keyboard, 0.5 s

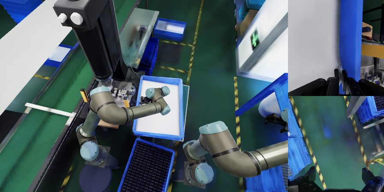R 808 888 292, 0 100 0, -81 0 58, 88. L -26 1187 616, -64 77 5, -76 -64 10, 8. Camera 1270, 0 86 50, 100 0 0

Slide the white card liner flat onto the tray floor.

L> d1 f5 s1 j1 x8
